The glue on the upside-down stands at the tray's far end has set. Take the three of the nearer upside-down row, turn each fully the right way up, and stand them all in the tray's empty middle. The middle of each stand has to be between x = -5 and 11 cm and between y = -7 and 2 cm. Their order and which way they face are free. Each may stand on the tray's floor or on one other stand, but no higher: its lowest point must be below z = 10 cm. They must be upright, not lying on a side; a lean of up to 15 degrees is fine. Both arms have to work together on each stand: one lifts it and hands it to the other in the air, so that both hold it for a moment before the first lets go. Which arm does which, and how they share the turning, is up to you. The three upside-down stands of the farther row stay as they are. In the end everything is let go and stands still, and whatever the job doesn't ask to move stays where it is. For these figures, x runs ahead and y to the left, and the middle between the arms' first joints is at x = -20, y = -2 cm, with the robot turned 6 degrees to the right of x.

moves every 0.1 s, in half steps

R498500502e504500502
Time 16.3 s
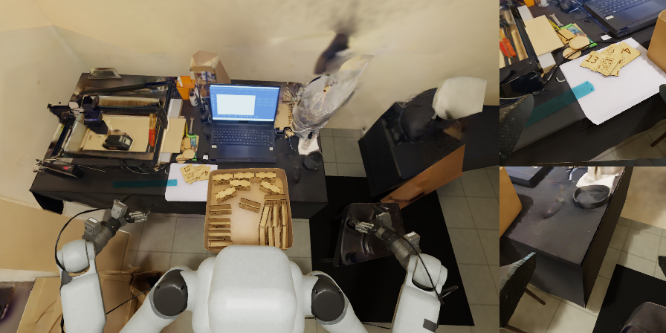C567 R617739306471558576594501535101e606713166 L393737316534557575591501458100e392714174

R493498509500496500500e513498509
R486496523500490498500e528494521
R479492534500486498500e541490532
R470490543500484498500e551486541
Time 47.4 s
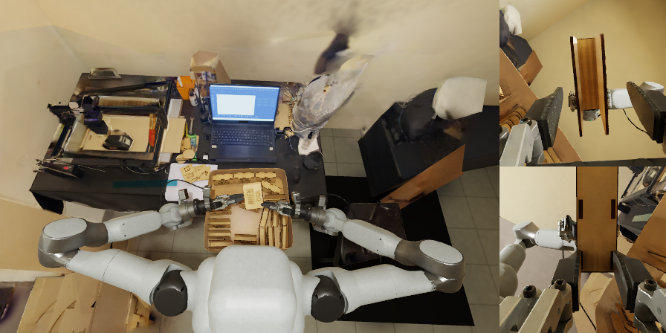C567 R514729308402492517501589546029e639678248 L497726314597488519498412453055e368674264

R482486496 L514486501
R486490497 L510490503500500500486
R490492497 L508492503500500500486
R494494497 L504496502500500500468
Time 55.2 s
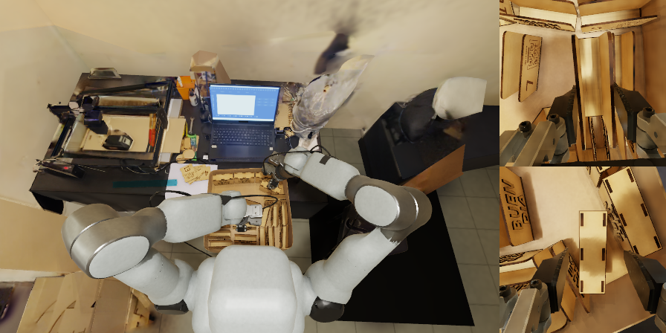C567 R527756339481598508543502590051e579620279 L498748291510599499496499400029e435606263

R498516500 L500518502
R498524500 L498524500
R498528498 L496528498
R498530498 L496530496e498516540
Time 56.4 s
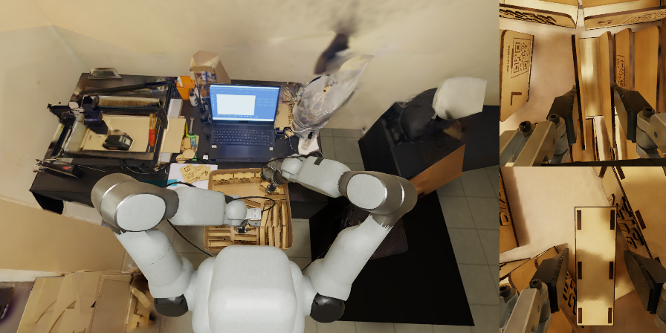C567 R527771339481598508544501590051e580627288 L498764291511599499496500400029e437615282

R498516500 L498528496
R498508502500500500469 L496526496e491528537
R500504500500500500469 L498522498e484530539
R500502500502500500478 L501516494
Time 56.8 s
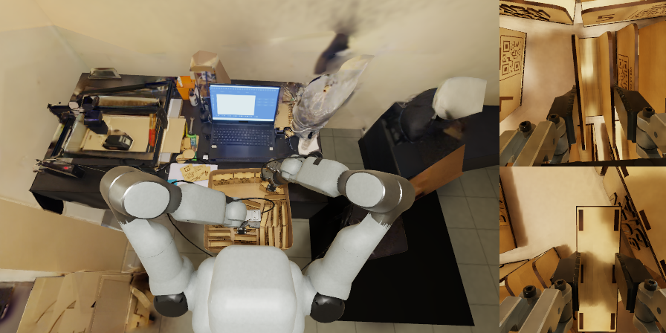C567 R526772339481598508544501590029e580628289 L498769291510599499496499400029e437619288

R500502500502500500492 L500512498
R500502500500500500492 L500508500500500500514
R500502500500500500492e512508501 L498504500500500500512e491512511
Re512508501 L498502502500500500509e487510511
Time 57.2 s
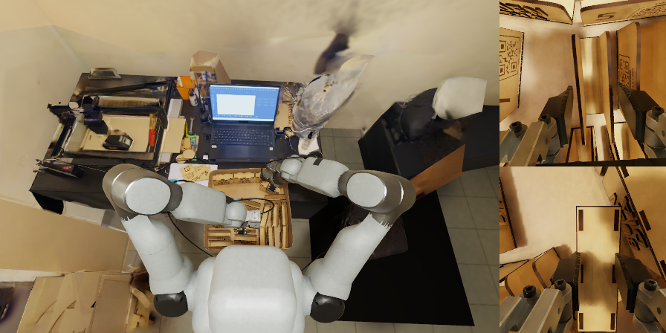C567 R526772339481598508544501590029e580628289 L498770291510599499496499400038e436621290

hold
R500484500 L500486500
R500466500 L500470500
R500440502 L500450504
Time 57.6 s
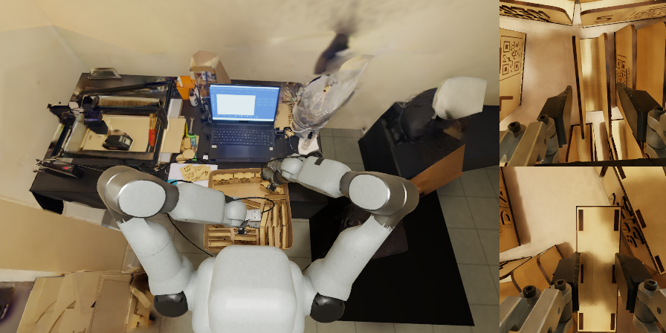C567 R527768339482598508544501590029e581626286 L498766291510599498496499400039e433620287

R498424502 L498438504
R498414504 L492434519499496494500
R498412504e487454443 L485438533495492488500e442478432
R497424506e480458450 L482450539491488483500e453480438
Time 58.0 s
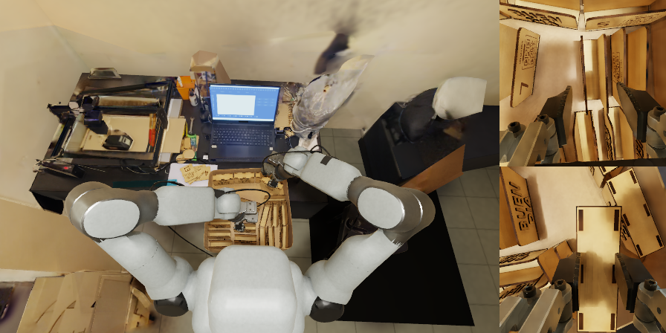C567 R526752338481598507544502590029e580619277 L496754293516599495499495400039e424615277

R501438508 L483460537493488485500
R504466504 L488478523497492492500
R502486504 L497492510
Le506496497
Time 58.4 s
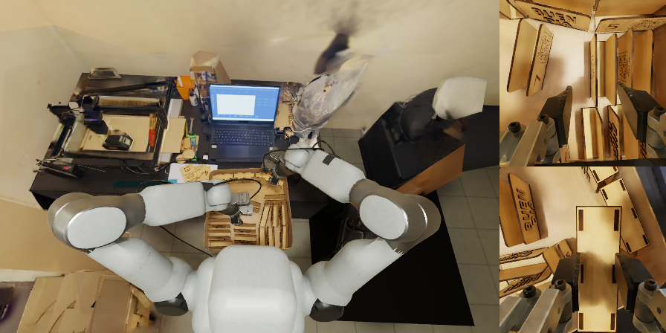C567 R526747339481598508544501590029e579616273 L494750297522597493503493400039e419614272

Le506496497
hold
hold
hold
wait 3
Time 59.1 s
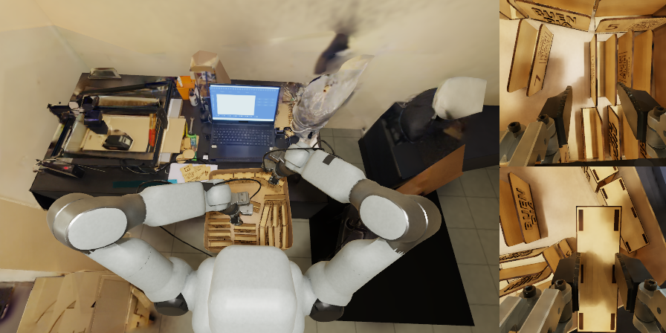C567 R526746339482598508544501590029e580616273 L494750297522597493503493400039e418614271

R495496493497502510490 L498496504497496494516
R489492487494504518490 L495490510491492487516
R488492483492510525490e529504489 L495486516486486477512e455516490
R484492480491512531490e533508487 L497486516483482470500e442526493
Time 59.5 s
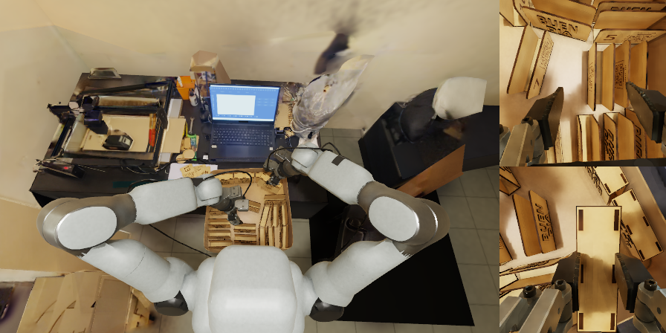C567 R523744337468594505547511587029e585617271 L494748298534593488507484402054e411617270

R490492481491512533490 L488488517482478472500
R488492479489512533490 L492488517483480470500
R486492477487512533490 L493488515481480470500
R486492477487512535490 L492488517481480470500
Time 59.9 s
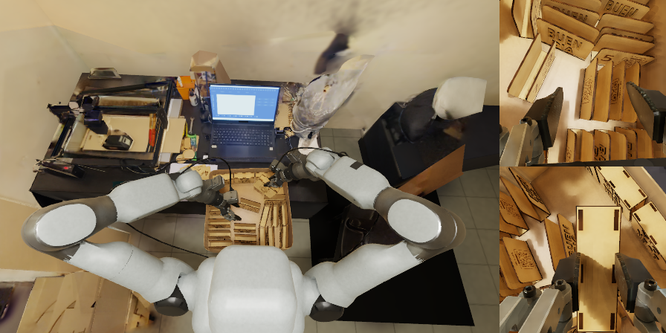C567 R521742333446584502549530582029e597623269 L492745301555582482516469406055e397626269

R486492479489512535490 L492488517481480470500
R486494477489512535490 L492488517481480470500
R484494476489512535490 L492488517483480470500
R486494477487512533490 L490488517483480470500e441564489
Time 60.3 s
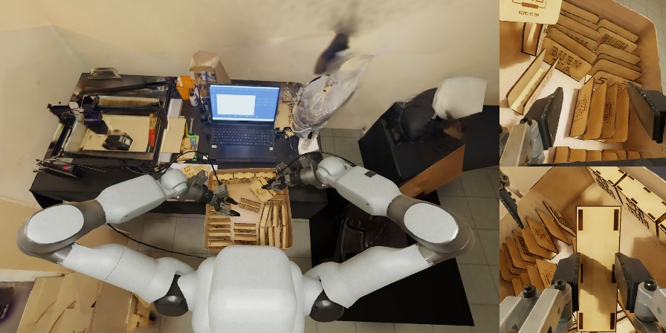C567 R518739329427568502546548575029e610632267 L491742305573565481519453414055e386637267

R484492476487512533490 L493488515481480470500e445566489
R484492476489512535490 L492488517481480470500
R484492476489512535490 L492488517481482470500
R484492476487512535490 L490488517481480470500
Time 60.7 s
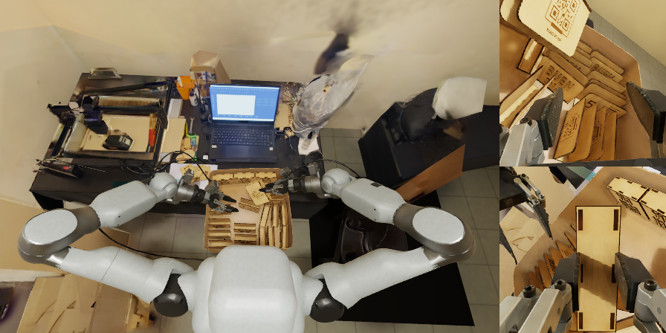C567 R514737325412548504538564567029e619642265 L489738308588545484518438424055e377649265

R484492476487512535490 L490490517480480472500
R486494477487512535490 L491490515480482472500
R484494476487512535490 L490488517483482470500e469562485
R484492476487512535490 L490490517483480470500e471562483
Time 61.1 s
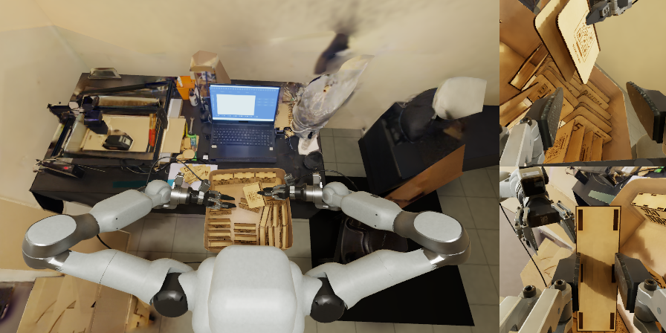C567 R511734321404525510526577558029e626653264 L488735311597524492513425435055e371660263

R484490476489512535490 L492488517481480470500
R484492478489512533490 L493488513480482472500
R490498483492506519490 L495496508490488483500
R487494485492506521490 L497494508490488481500
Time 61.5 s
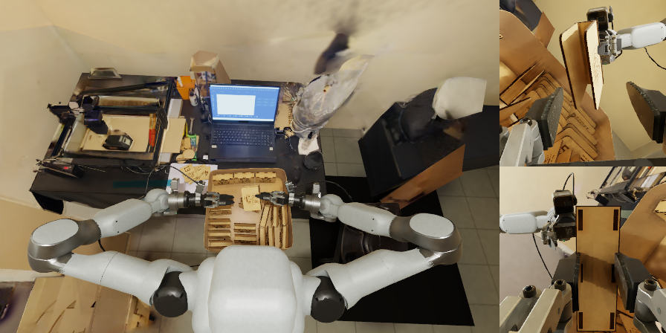C567 R509732318401506515513584552029e630663265 L486733313600506502506417445055e368668261

R485484489491510531490 L499482512484484474500
R481488488487510527490 L505486509484486476500
R477488492490508521490 L514484501490490481500
R476482494497502512490 L520484496493496491500
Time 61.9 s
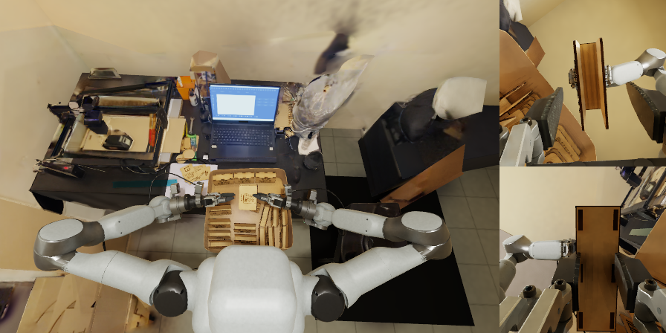C567 R505729317403490522502588547029e630670269 L487730316599492511499412453055e367672262

R476488494 L521486494
R480486500 L518484496
R482486498 L516486497
R486488499 L512488497500500498487
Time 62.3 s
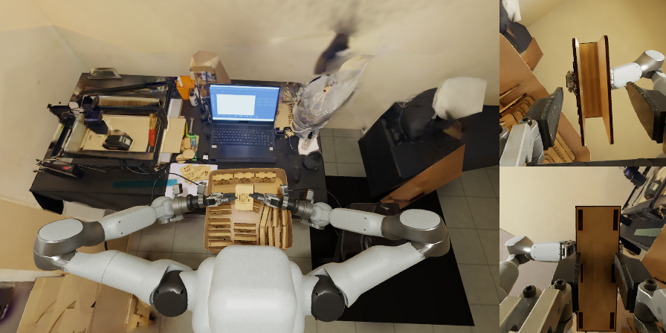C567 R502727317403490521501588547029e630670270 L490727315599492511498412453053e367672262

R488492499 L510490497502500500487e498506496
R492496499 L508496499500500500468
R496498498 L504496498500500498475
L502498496500502500483
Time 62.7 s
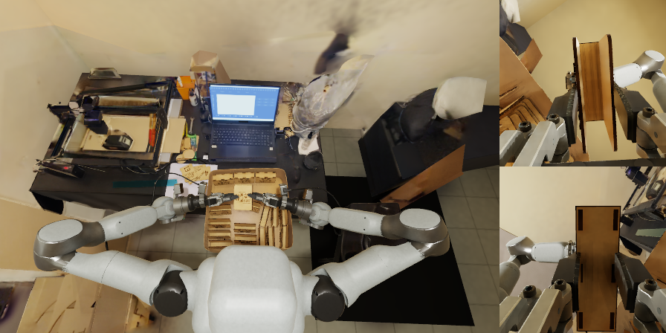C567 R501726316403489521500588547029e629670271 L491727315599492512498412453029e367672262

L502498498500502500492
L502500498500500500492
L502500496500500500492
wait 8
R498500500500500500524
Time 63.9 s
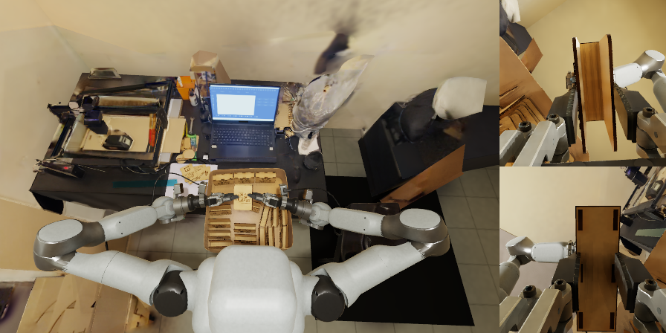C567 R501726316403490521501588547031e629670270 L491727315599492511498412453029e367672262

R500500500500500500524
R510500499500500500518 L490500501
R522502500500500500505 L476502504
R528502501 L478510500506504505490
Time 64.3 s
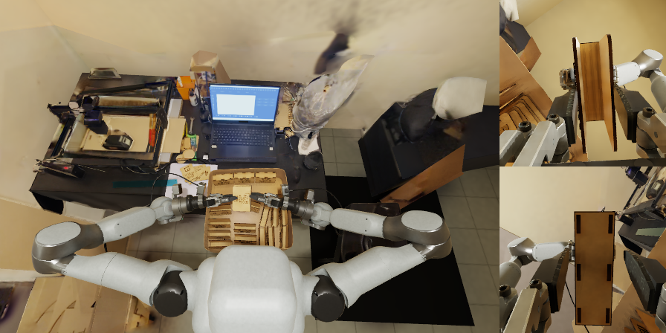C567 R503726316403489521500588547051e630670268 L489727314599492510498412452029e367672260

R530502503 L484518497509508511490
R528500501 L497522494514516519490
R528500501 L507522495520520524490
R530502501 L511520495522520524490
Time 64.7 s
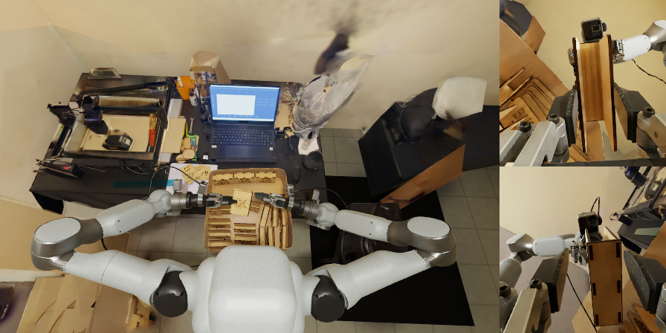C567 R508726316403489521500588547051e633670263 L490731311600505498503418443029e369668263

R530502503 L511520493520520524490
R530502503 L511522493520520524490
R530500501 L511520495520522524490
R530502501 L511520493520522524490
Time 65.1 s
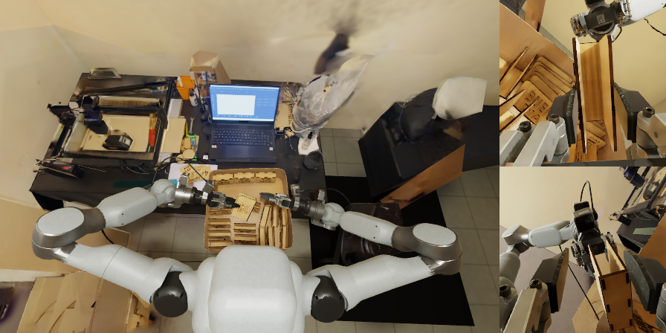C567 R514726316403489521500588547051e634670258 L492736308596523484506428431029e373661269

R528502503 L512520495520520524490e520470520
R518502502 L508510499511510515490e509486509
R514500501 L508506499509510513490
R516500499 L509514493512514517490
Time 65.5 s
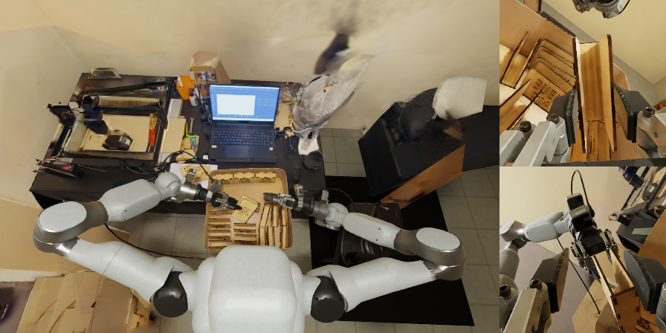C567 R517726315403489521501588547051e635670255 L494739307590537477508435424029e377656272

R516500501 L509512495513512515490
R514502501 L507508495512512517490
R512502501 L505510494514516523490
R512502501 L507506495518518526490
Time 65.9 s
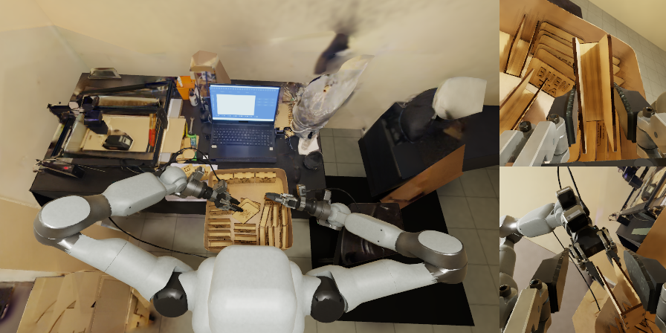C567 R520726316403490521501588547051e636670253 L495742306581552473508444418029e382648276

R514500499e506508480 L506506497518516524490
R514500499e506508478 L506506497516516524490
R514502501 L506508497516516526490
R512502501 L506506497518514524490e534464505
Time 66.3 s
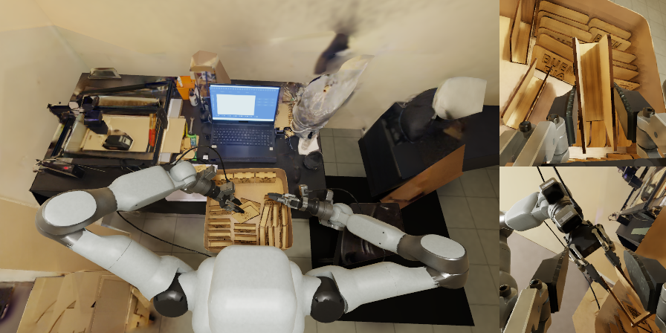C567 R522726315403490521501588547051e637671250 L496744305567569472508456411029e390639278

R512502501 L506504497516512522490e528470503
R510500501 L504502496511508513490
R510502501 L504504496511508513490
R510500499 L502506496512508519490
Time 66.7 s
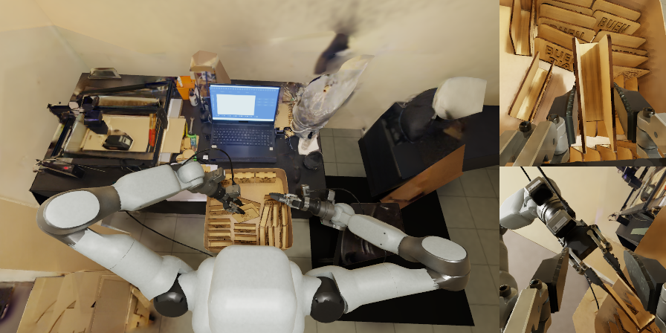C567 R523726315403490521501588547051e637672249 L497745304556579475507465407029e395634278

R508502501 L504502496511508515490
R506500501 L504502498513510515490
R506502501 L502506500516510522490
R508502499 L504502498518510522490
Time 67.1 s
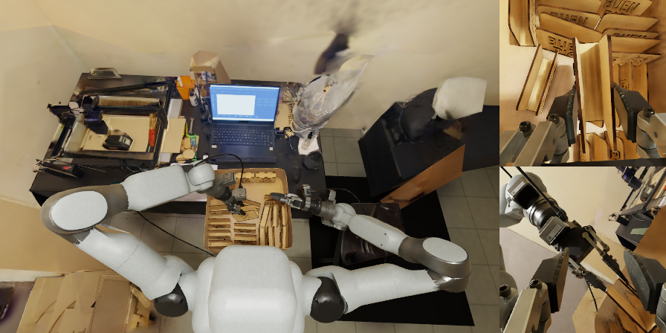C567 R524726315403490521501588547051e638672248 L497746304544588480505475403029e403627278

R508502501 L502500498518510522490e568444484
R508500501 L502502498518510522490e576440481
R506500501 L500502500520512522490
R506500501 L500502500520512522490
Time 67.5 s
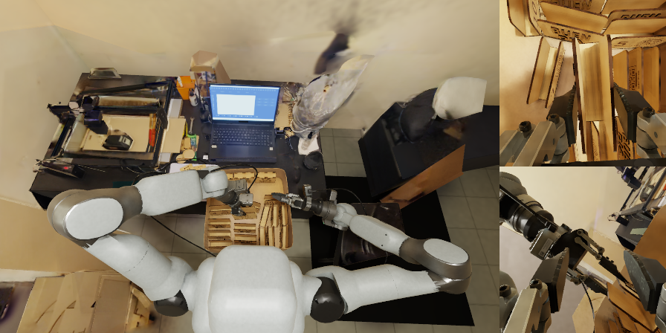C567 R525726315403490521501588547051e638672247 L497747304528595489501489401029e416617275

R508502499 L502502498520510520490e573456473
R508502499 L504502498517508516490e567462472
R508502501 L502502498513508513490
R506500501 L502502500507504507490
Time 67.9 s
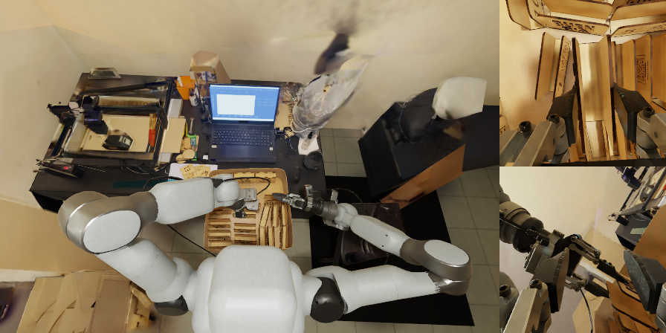C567 R526726315403490521501588547051e638672247 L498748303518598498496499400029e427611271

R506500501 L502502498
R506502501
R504502500
hold
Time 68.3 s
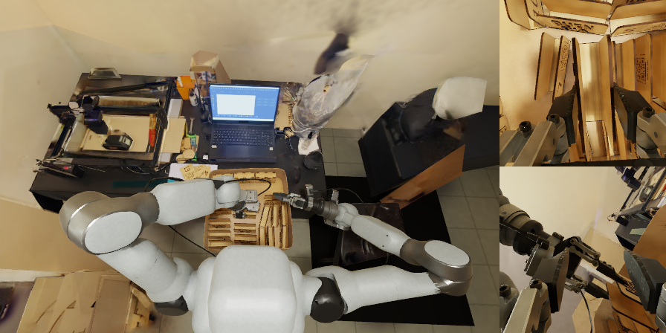C567 R527726316403490521501588547051e638672246 L498748303517599499496499400029e428611271

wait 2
L502508502
L502518502
L502526498
L500530496
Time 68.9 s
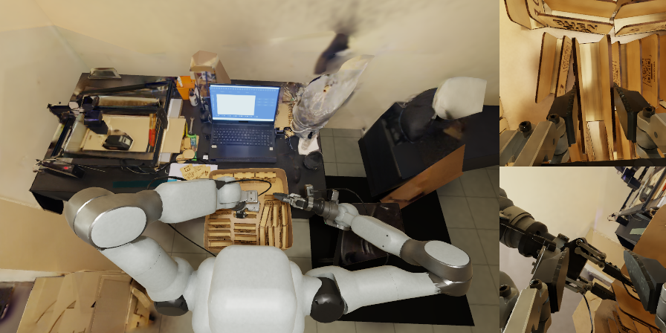C567 R527726315403489521501588547051e638672246 L499751304517599500496501400029e429612274

L499530494
L498530496
L498530496
L498530496e495522534
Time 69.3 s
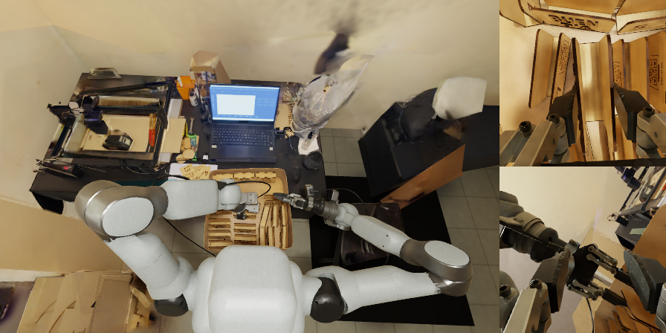C567 R527726315403489521501588547051e638672246 L498757304517599500496500400029e431614278

L498530496e491524535
L503530494
L501530494
L500530496
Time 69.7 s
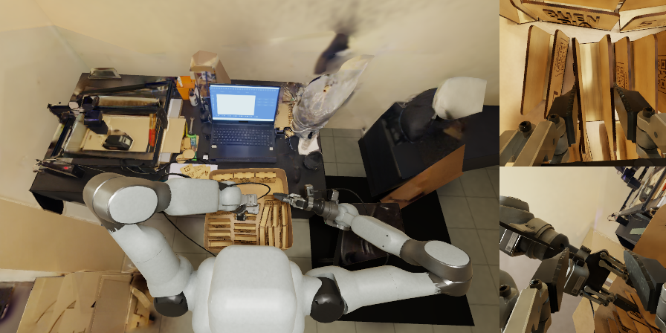C567 R527726315403489521501588547051e638672246 L499762303517599500496500400029e431618284

L498530496e495526532
L498530496e491528533
L502526496
L502522496
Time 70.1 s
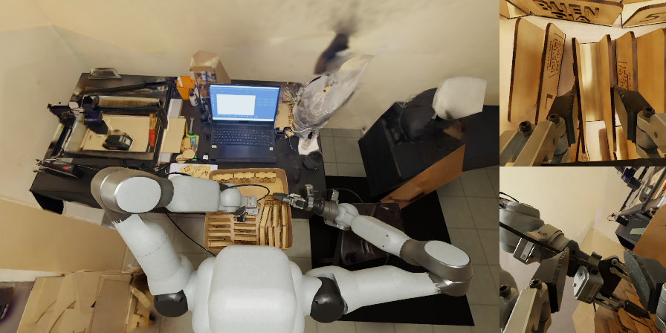C567 R527726315403489521501588547051e638672246 L498768303517599499496500400029e430622290

L502516500
L500514502e490518517
L500508502500500500514e489516513
L502504500498498500512
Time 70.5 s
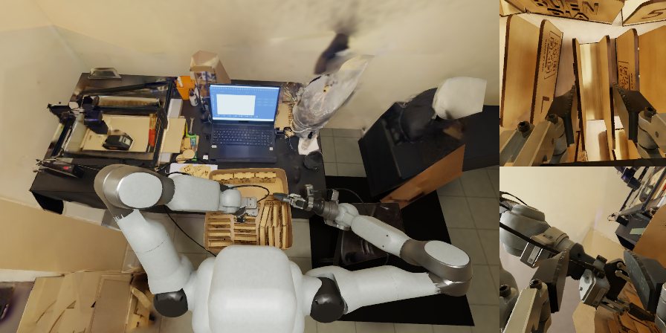C567 R527726315403489521501588547051e638672246 L498770303517599499496500400034e430624292

L502502502500500500509
hold
L500484500
L500468500
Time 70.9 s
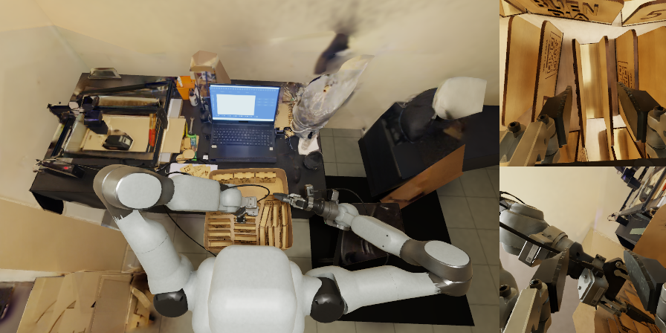C567 R527726315403489521501588547051e638672246 L498768303516599499496499400039e429623291

L502444502
L502428502
L504420504
L502420504
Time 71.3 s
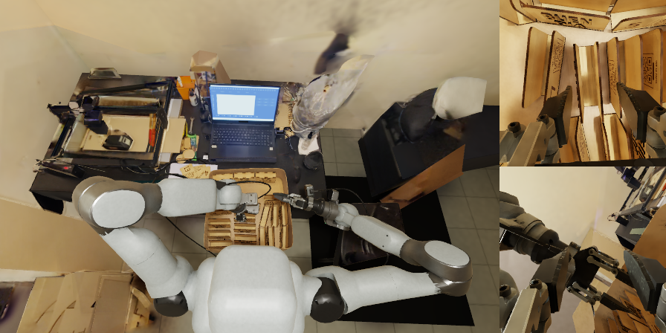C567 R527726315403489521501588547051e638672246 L498755302516599498496498400039e425617280

L503434506e502460430
L503448508e516462437
L497474510
L499490508
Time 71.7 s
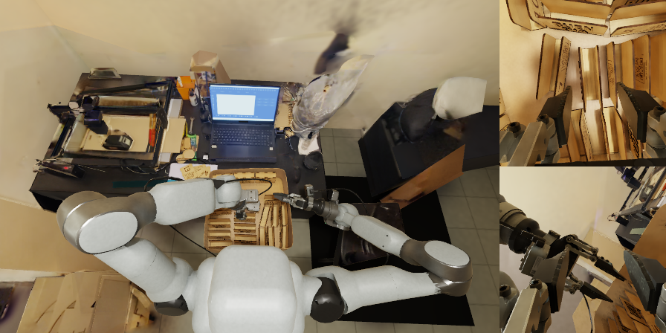C567 R527726315403489521501588547051e638672246 L498746303516599499496500400039e426612271

hold
hold
hold
hold
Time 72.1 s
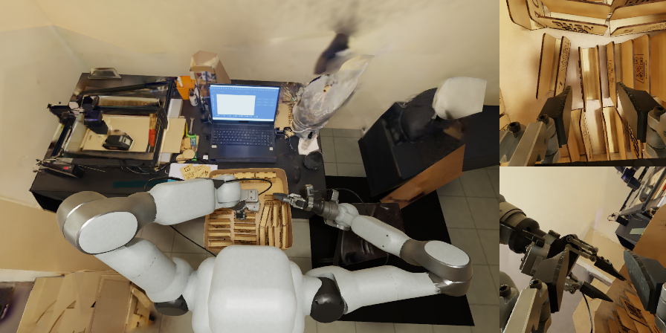C567 R527726315403489521501588547051e638672246 L498746303516599499496500400039e426611271

hold
hold
hold
hold
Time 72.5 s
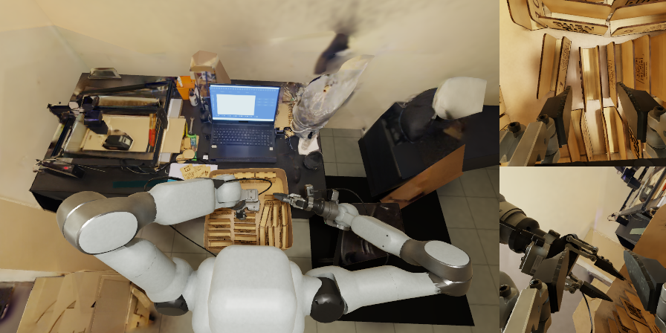C567 R527726315403489521501588547051e638672246 L498746303517599499496500400039e426611271

hold
hold
hold
hold
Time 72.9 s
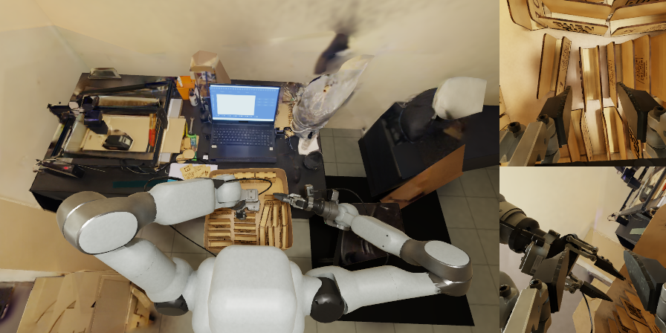C567 R527726315403489521501588547051e638672246 L498746303517599499496500400039e426611271

done
